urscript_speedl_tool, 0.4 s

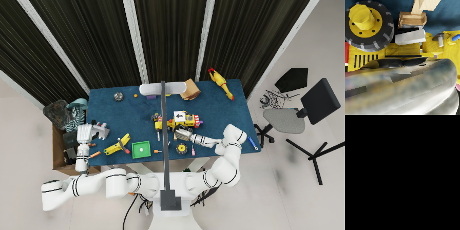R 46 1262 561, -13 55 82, -99 -6 -11, 0, tips -3 96 109, -19 100 141, -18 82 83, -33 77 73, -53 77 67. L -456 1115 480, 31 74 60, -17 -58 80, 45, tips -3 86 143, 13 126 161, 19 77 104, 39 77 99, 54 76 80. Camera 1356, 0 89 45, 100 0 0

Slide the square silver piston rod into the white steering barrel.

speedl(in_tool([-0.022, -0.029, -0.086, 0.00, 0.01, 0.00]), a=5) # right
rq_move(228) # right
set_thumb([-0.001, -0.001, 0.006]) # right
set_index([-0.001, 0.006, 0.003]) # right
set_middle([0.000, 0.000, 0.000]) # right
set_ring([0.000, 0.000, 0.000]) # right
set_little([0.000, 0.000, 0.000]) # right
speedl(in_tool([0.000, 0.000, 0.000, 0.00, 0.00, 0.00]), a=5) # left
rq_move(130) # left
set_thumb([0.000, 0.000, 0.000]) # left
set_index([0.000, 0.000, 0.000]) # left
set_middle([0.000, 0.000, 0.000]) # left
set_ring([0.000, 0.000, 0.000]) # left
set_little([0.000, 0.000, 0.000]) # left
